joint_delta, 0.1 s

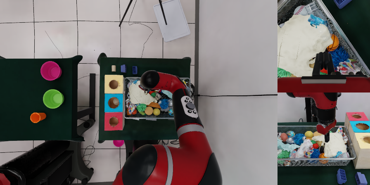R joints -20 -32 9 82 -7 44 39, 694 -4 156, -1 7 -100, 78 -63 -5, 0. Camera 628 50 1036, 1 -2 -100, -2 -100 2

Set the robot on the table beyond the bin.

R407450538610462463353501
